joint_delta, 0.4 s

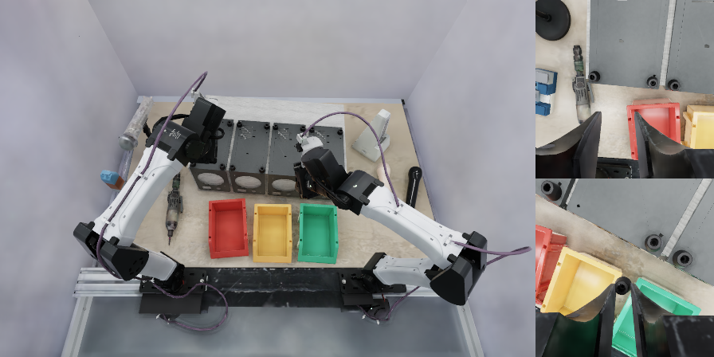R joints 46 70 63 -40 11 21, 242 -78 209, 60 36 -72, 40 -91 -12, 16. L joints -31 84 97 -73 -24 -22, 296 198 287, 61 11 -78, 0 -99 -14, 31. Camera -143 22 970, 47 -1 -88, 0 -100 1

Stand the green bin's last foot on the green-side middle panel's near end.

R453648690461343373495 L496504511493498495501
